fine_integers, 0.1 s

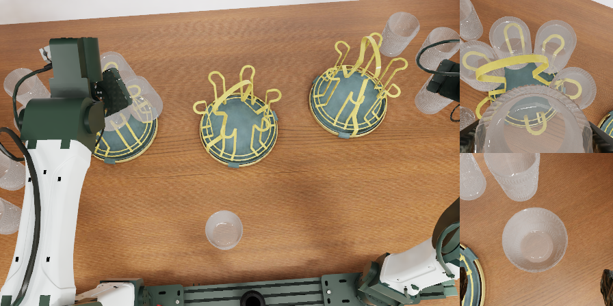R 401 -471 170, 55 -29 -78, -49 -87 -2, 93. L 370 267 281, 59 21 -78, 38 -93 4, 69. Camera 15 32 903, 34 0 -94, -6 -100 -2
40136,-47112,17030,27426,-7244,9628,9262,37041,26719,28076,-28228,-5726,-10011,6876

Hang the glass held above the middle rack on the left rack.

39564,-46691,14568,27707,-7093,8811,9340,36575,27037,27907,-28057,-5603,-9958,2766
